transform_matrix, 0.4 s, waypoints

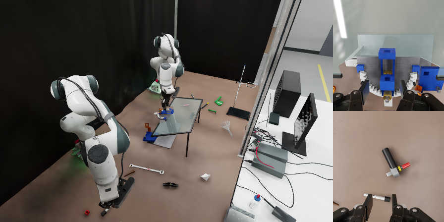R 533 -824 280, -4 5 -100, 3 -100 -5, 36. L 363 -39 258, -1 2 -100, 17 -99 -2, 56. Camera 954 -1103 1122, -39 70 -60, 88 48 0
right matrix: 0.999 0.034 -0.041 0.533 0.036 -0.998 0.046 -0.824 -0.039 -0.048 -0.998 0.280; gripper: 0.036
left matrix: 0.986 0.166 -0.013 0.363 0.167 -0.986 0.020 -0.039 -0.010 -0.022 -1.000 0.258; gripper: 0.056

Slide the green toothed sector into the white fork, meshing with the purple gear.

right matrix: 0.999 0.034 -0.042 0.533 0.035 -0.998 0.045 -0.824 -0.040 -0.046 -0.998 0.281; gripper: 0.035
left matrix: 0.987 0.158 -0.008 0.356 0.158 -0.987 -0.001 -0.043 -0.008 0.000 -1.000 0.272; gripper: 0.055
